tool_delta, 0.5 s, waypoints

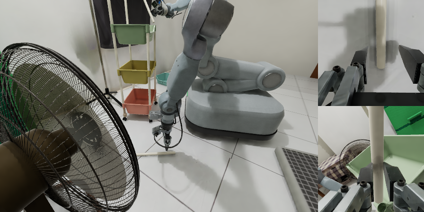R -63 -95 1210, -51 15 -85, -71 49 51, 15. L 44 598 571, -1 100 0, -6 0 100, 40. Camera 657, 0 50 87, 100 0 0

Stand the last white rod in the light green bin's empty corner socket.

R495498500500500500485 L500497512501499499501
